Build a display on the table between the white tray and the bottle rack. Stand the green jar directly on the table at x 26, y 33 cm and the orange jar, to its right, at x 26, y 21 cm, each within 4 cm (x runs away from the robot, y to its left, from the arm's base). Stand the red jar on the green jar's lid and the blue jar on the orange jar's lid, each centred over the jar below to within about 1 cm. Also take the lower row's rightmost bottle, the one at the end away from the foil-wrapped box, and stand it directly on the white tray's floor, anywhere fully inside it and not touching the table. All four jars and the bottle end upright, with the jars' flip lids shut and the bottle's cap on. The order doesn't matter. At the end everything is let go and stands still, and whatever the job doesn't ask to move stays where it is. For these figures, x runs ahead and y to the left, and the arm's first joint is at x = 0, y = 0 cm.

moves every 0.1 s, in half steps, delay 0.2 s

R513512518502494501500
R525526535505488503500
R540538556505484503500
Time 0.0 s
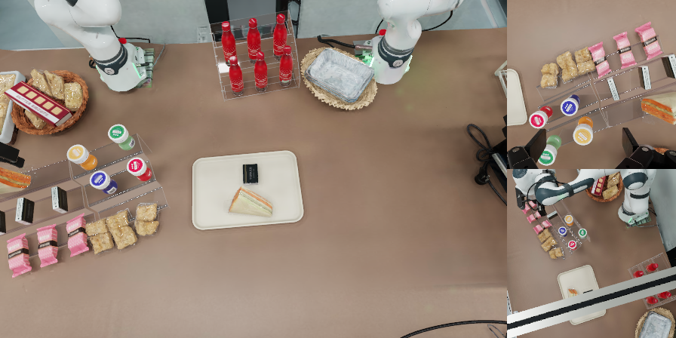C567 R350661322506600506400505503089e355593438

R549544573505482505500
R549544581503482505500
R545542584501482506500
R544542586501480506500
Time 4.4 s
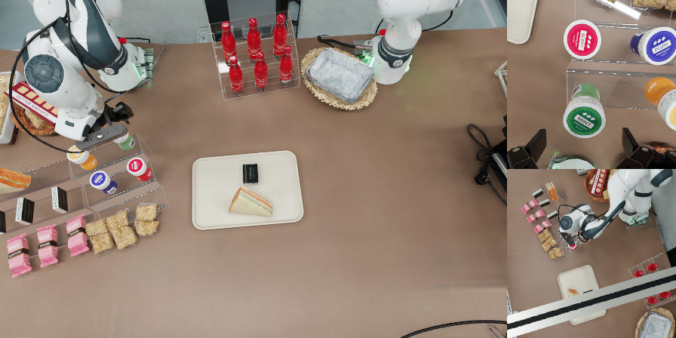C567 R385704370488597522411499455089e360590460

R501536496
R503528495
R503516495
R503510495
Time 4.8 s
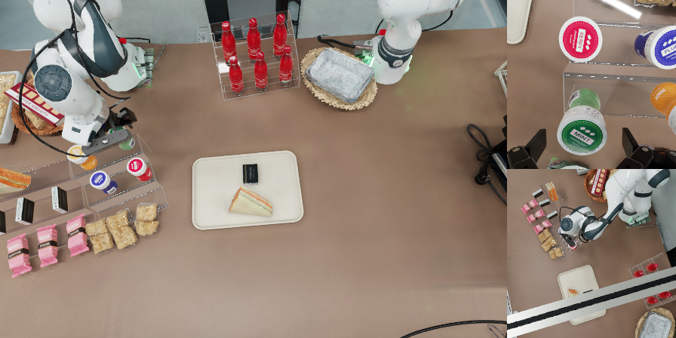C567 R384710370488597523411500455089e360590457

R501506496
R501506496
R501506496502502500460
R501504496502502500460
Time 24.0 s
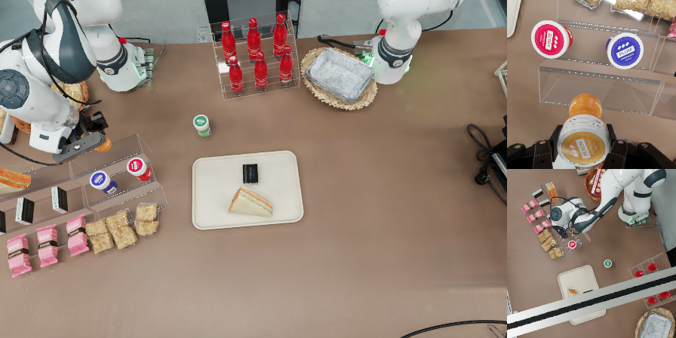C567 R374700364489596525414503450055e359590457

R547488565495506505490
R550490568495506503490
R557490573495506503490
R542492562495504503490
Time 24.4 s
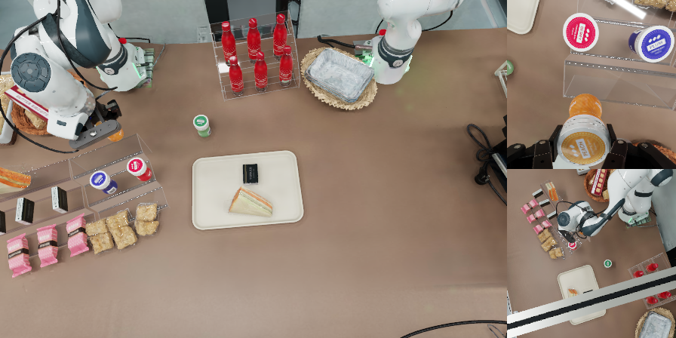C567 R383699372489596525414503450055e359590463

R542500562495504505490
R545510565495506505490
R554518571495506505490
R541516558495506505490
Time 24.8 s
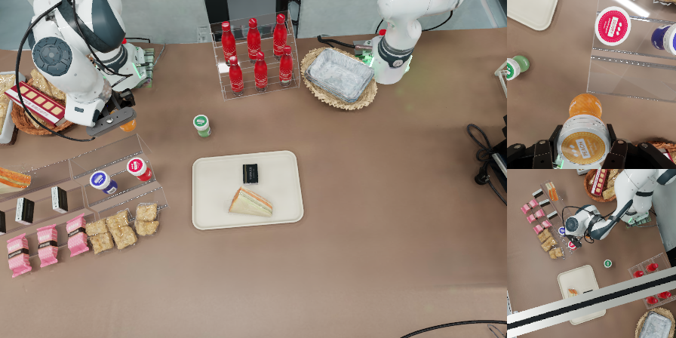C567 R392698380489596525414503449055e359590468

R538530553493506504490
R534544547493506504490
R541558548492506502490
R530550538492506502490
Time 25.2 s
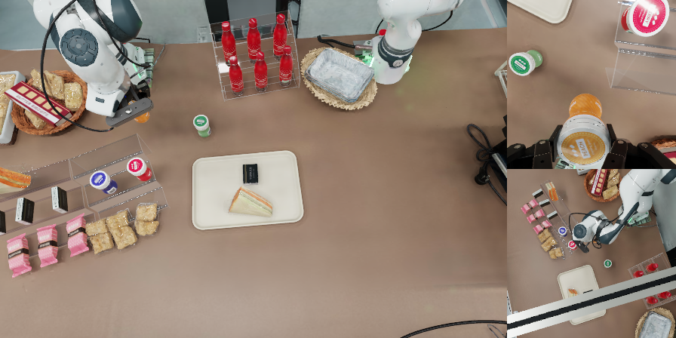C567 R401701388488596526414503449055e359590470

R526562531492506502490
R523574525492506502490
R525588525492506502490
R519574520493506504490
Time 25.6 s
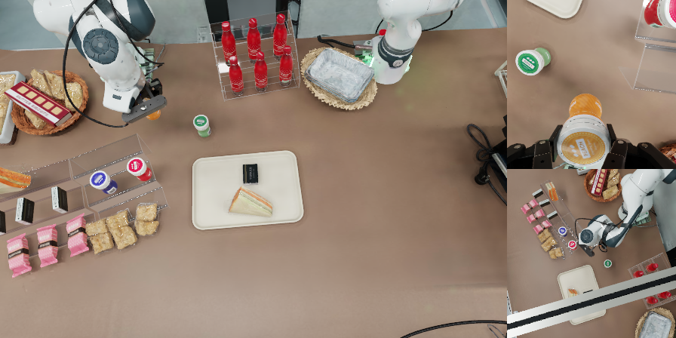C567 R406709394488596525414503449055e360590470

R514580517495506503490
R514586513494506501490
R513598511494506501490
R509582510494506501490
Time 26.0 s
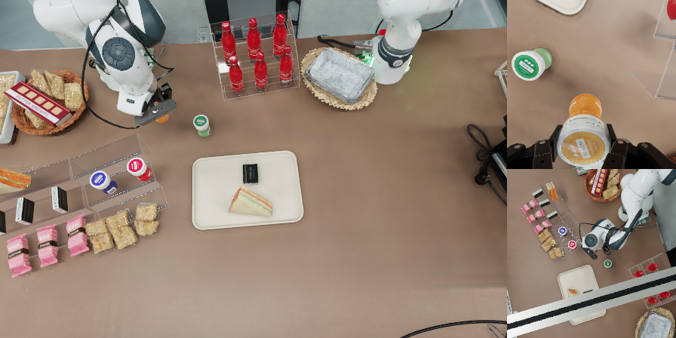C567 R409719397488596525414502449055e362590465

R507584511497506503490
R506584507495506503490
R505586503495504503490
R500570502495502503490
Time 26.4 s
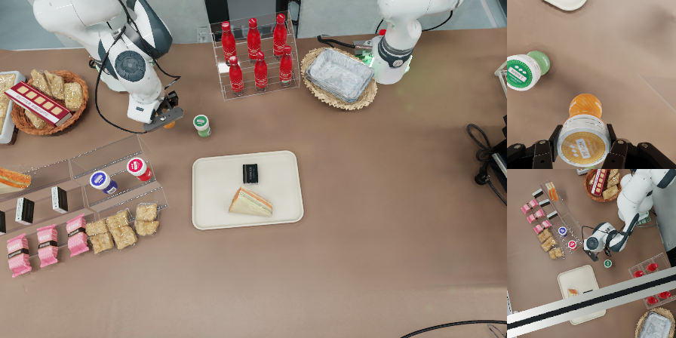C567 R411731399488596525413502451055e365590457

R496562499495502503490
R493554498493502504490
R493548496493502504490
R491542496493502504490
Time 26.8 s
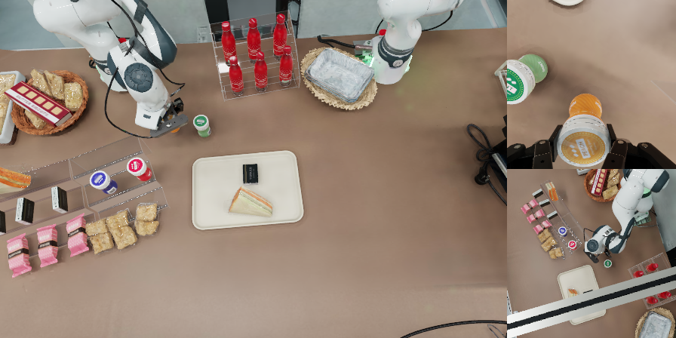C567 R412740399489596526413503451055e368591449

R491536496493500504490
R489526497493500504490
R488524495493502504490
R488524495493502504490
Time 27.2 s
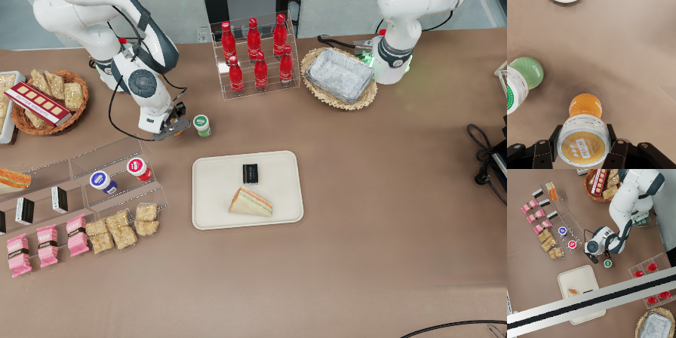C567 R413745400489596526413503451055e369593444

R488524495491502504490
R488526495493502504490
R488522495493500504490
R488516495493500504490
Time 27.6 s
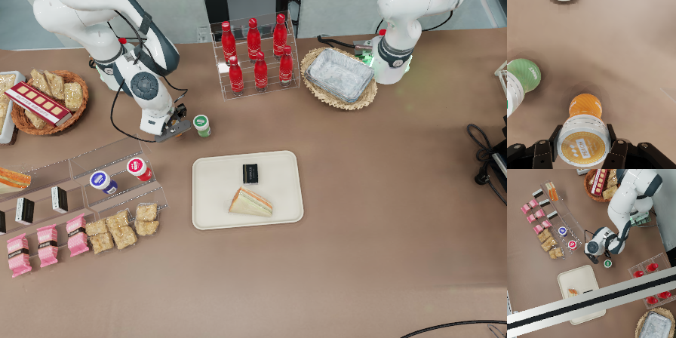C567 R413748400489596526413503451055e370593442

R488510495493502504490
R490506492492502502490
R490504492492502502490
R490504492492502502490
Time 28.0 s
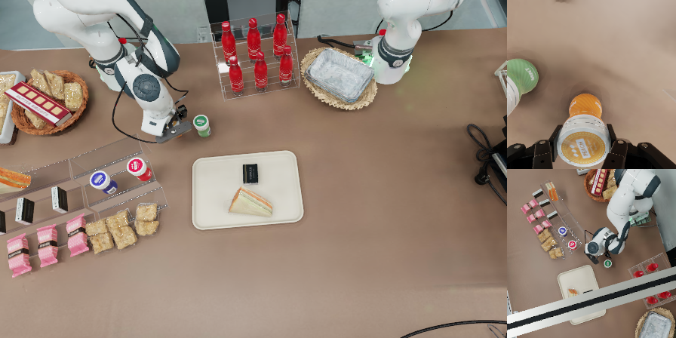C567 R413749400488596526413503451055e370594440

R489504497495500503490
R492502500
R494500501
hold
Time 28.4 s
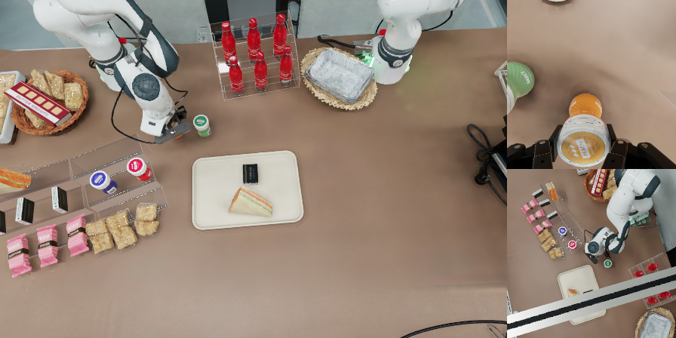C567 R411750399487596524413500452055e370594440

hold
hold
R498498500498500500534
R498498500498500500534
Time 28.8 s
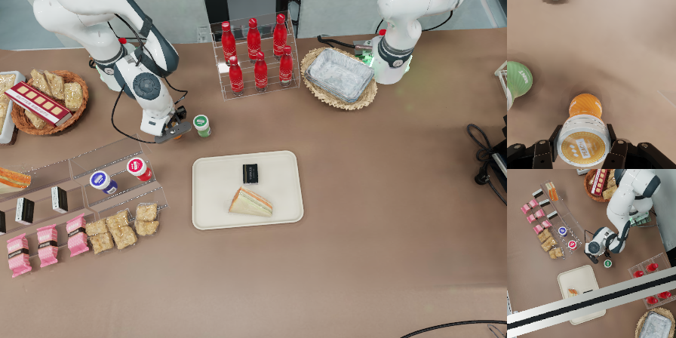C567 R411750399487596524413500452055e370594440

R498498500498500500534
R498498500500500500526
R500470500500498500517
R500444500500498500509
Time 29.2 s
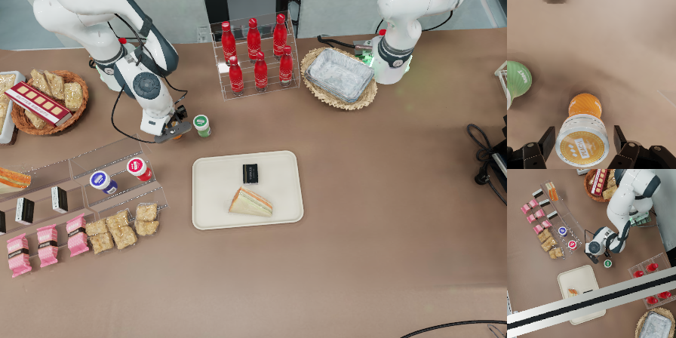C567 R411750399487596523413500452081e370593441

R516412517502494500500
R535388535504490499500
R566378558504486499500
R590376575506484499500
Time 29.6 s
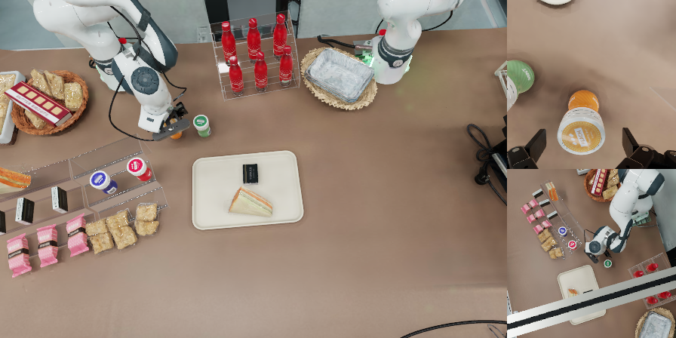C567 R412742399486597522413498451089e368592449

R608384589508482498500
R614394598508484498500
R606412589508488498500
R596426581510490498500
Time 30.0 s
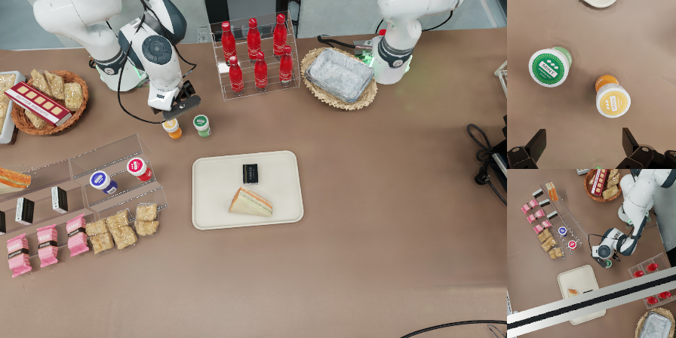C567 R424726409483597519418497443089e366590463

R586436574512492499500
R568452558512494499500
R570454559512494499500
R575454564514494499500
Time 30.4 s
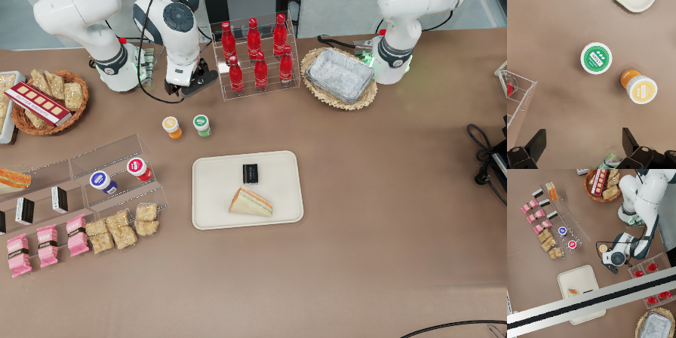C567 R435717418481597517421496438089e364591468

R584450572514492499500
R573458564514494499500
R578460565515494501500
R581462569516494500500
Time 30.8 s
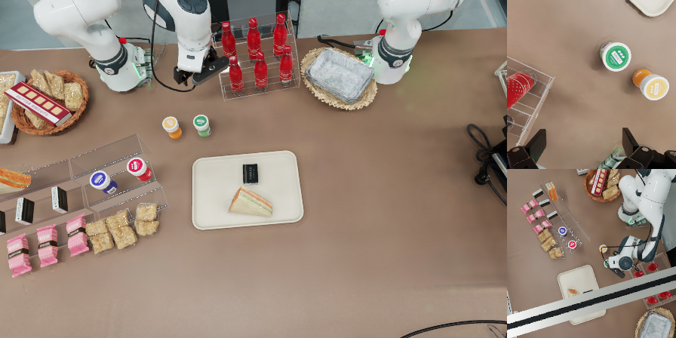C567 R443712425480597516424495435089e365591469

R588462575516494500500
R578468565516494500500
R580474567517494502500
R580478567517494502500
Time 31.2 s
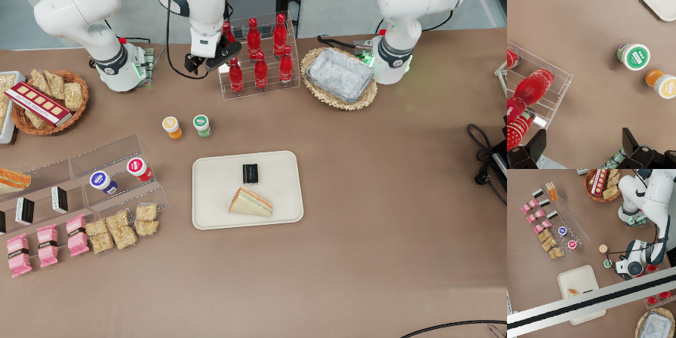C567 R452707432480597516426496433089e366591468

R580482567515492502500
R567486556514492505500
R557498546514492505500
R548510538514494505500
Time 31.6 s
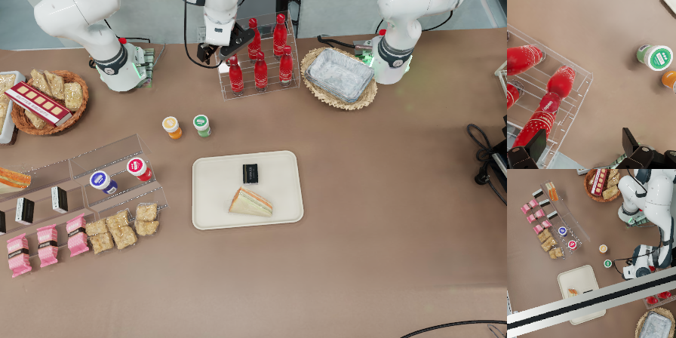C567 R461705440480597517428497431089e370591464

R543516533514494505500
R540516529511494503500
R539514525511496502500
R536508520509496502500
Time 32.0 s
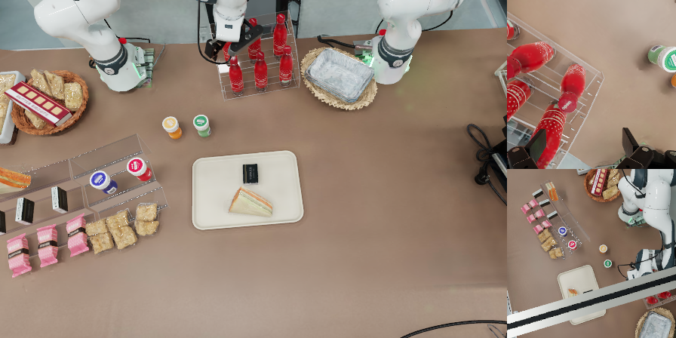C567 R464707444478596518430497429089e373592459

R532510515508498500500
R530512513508498500500
R528516514508500500500
R526518514508500500500
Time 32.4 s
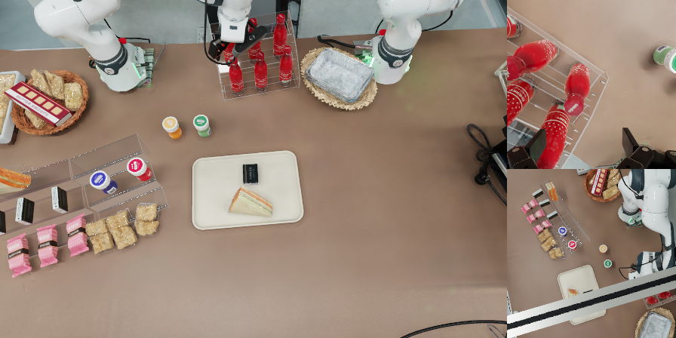C567 R466709445477596518431497428089e375592456

R526516512508498498500
R524510513508498498500
R521506511506498499500
R519502512506498501500
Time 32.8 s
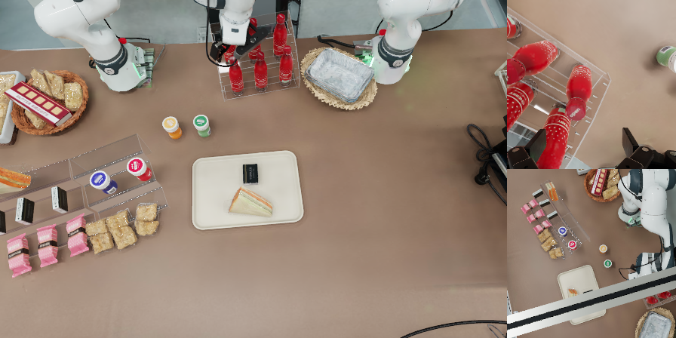C567 R467711445477596519430498428089e376593455

R519502510506498501500
R519502512506500501500
R518502508506500501500
R514500505
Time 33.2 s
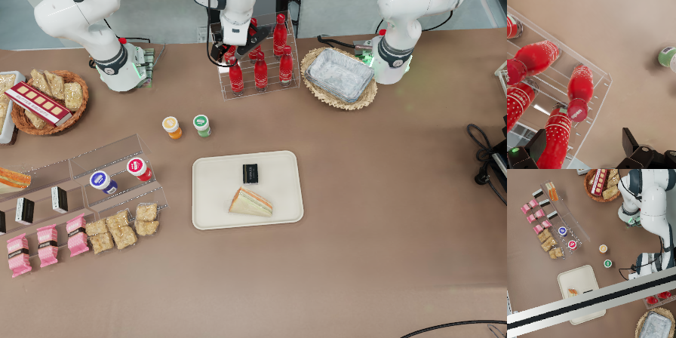C567 R467711446477595519431498428089e377593454

R508500500
hold
hold
R496496499
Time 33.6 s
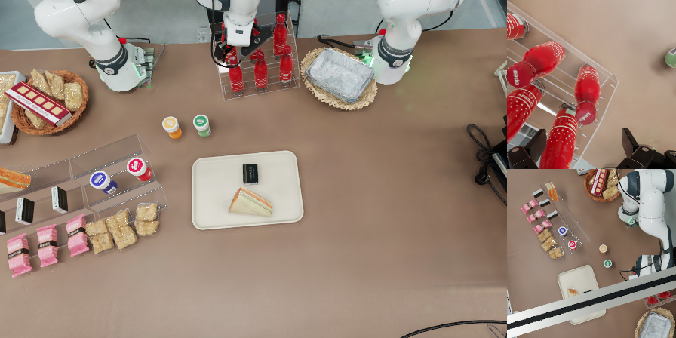C567 R470712446478595522431500428089e379594452

R494496501
R494496501
R494496499
R493496498
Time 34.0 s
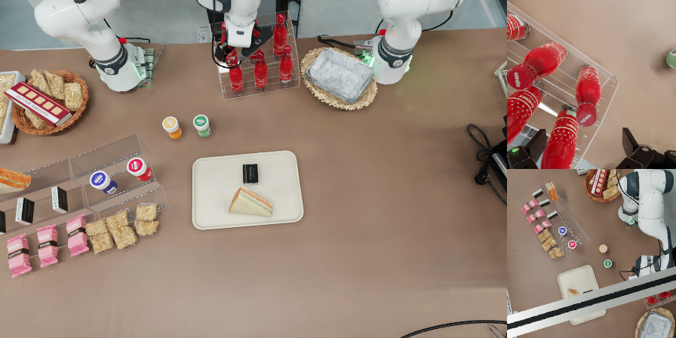C567 R470712447477595522431500428089e379594451

R495496497
R496496499
R498496499
R498498499
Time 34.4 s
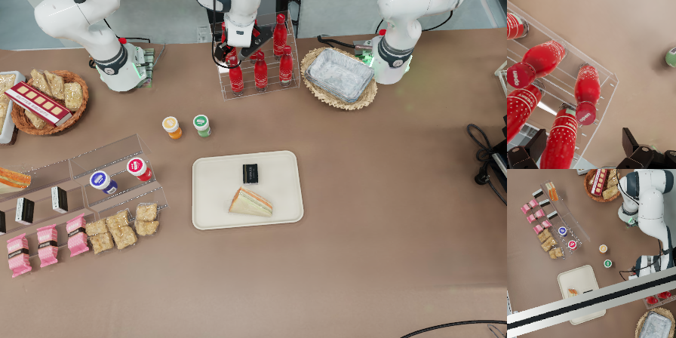C567 R469711446477595522431500428089e379594451

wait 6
R498518500
R498536500
R500548500
R506556501
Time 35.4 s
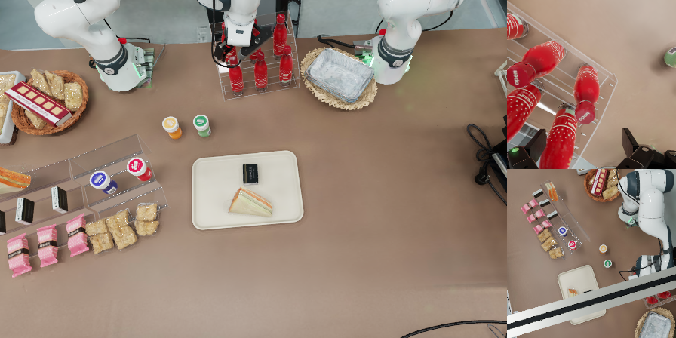C567 R469712446476595521431499428089e379594451

R511556502
R514554505
R516544504
R516538504
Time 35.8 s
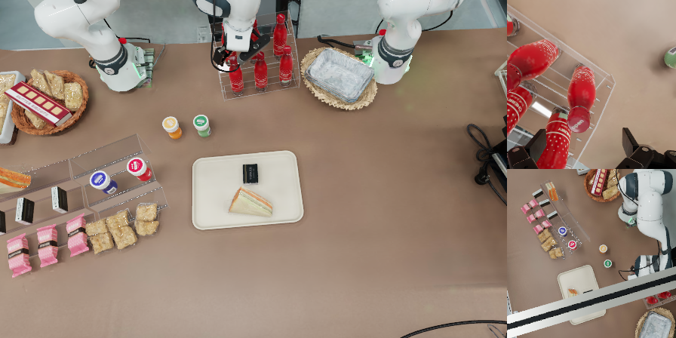C567 R467717446476595521431498427089e380594449

R516528504
R516522504
R514516505501502496460
R514514505501502496460
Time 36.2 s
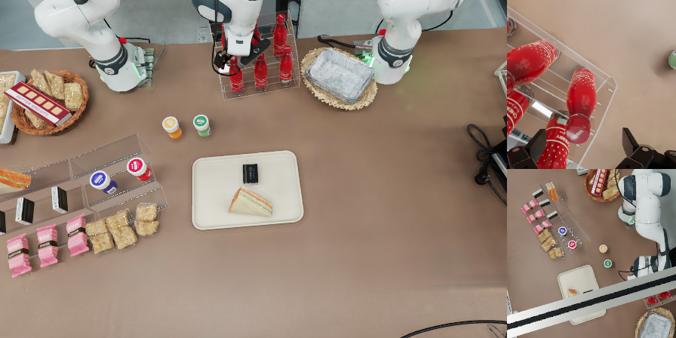C567 R468720446475595521431499427089e381595448

R514514505501502496460
R514516505501502496460
R512514505501500498460
R507510504500500498460
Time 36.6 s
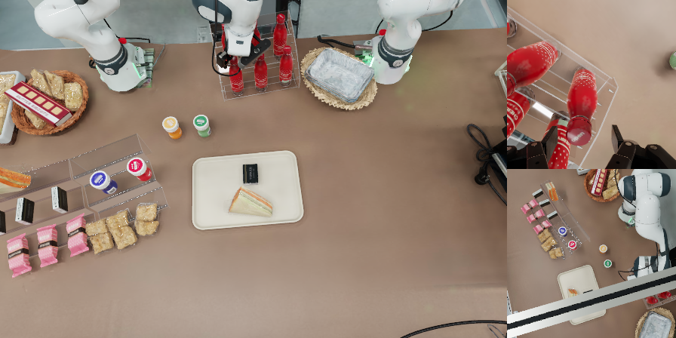C567 R469721446477595521431499428058e382595447

R504506501500500500460
R502502500500500500462
R501476498500500500471
R501454498500500500471
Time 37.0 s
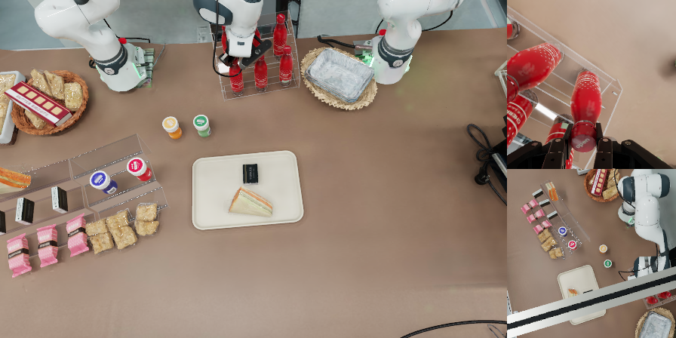C567 R469722447477595522431500428030e382596446

R501414498500500500471
R500374498
R496362501
R495366503
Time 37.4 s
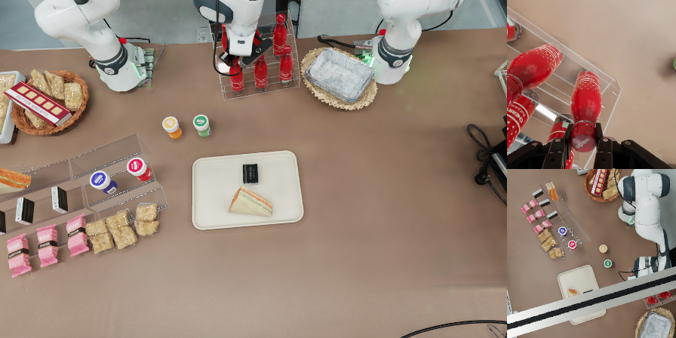C567 R470717446477595521431499428029e381595448

R491402504
R488436503
R487462505506496501490
R489474505506496501490
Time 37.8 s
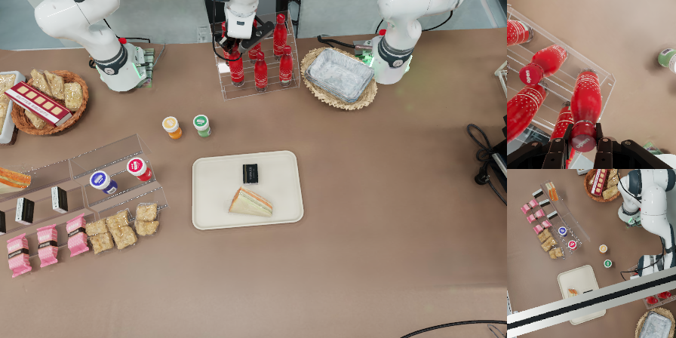C567 R471704446478596519430498429029e377593454

R489476507508498500490
R489476507508498500490
R493478504506498501490
R496480501
